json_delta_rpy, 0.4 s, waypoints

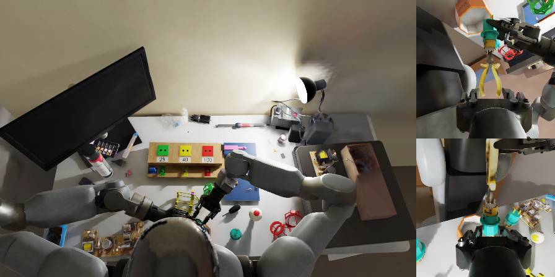R 213 -25 93, -61 54 -58, 49 83 26, 34. L 155 -25 240, -33 -87 -37, 83 -46 33, 55. Camera -20 -39 1305, 44 -3 -90, -2 -100 2

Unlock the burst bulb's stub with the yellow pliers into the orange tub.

{"right": {"position": {"x": 2.0, "y": -2.0, "z": -2.0}, "rotation": {"roll": -0.4, "pitch": -0.2, "yaw": 0.0}, "grip": 0.00}, "left": {"position": {"x": -10.0, "y": 0.2, "z": 26.0}, "rotation": {"roll": 0.1, "pitch": -0.3, "yaw": -0.2}, "grip": 0.13}}
